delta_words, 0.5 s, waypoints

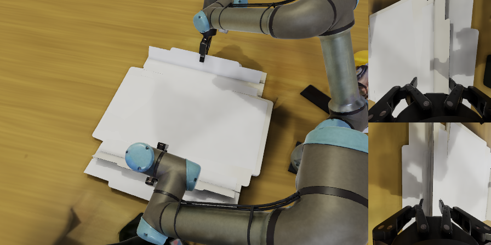R 90 999 977, -13 91 -40, -27 -42 -87, 48. L -80 981 431, 10 94 32, -29 34 -90, 87. Camera 1070, 0 85 53, 100 0 0

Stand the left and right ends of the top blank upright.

R right 0 cw 1 open 1 L left 1 near 2 tipaway 0 close 7
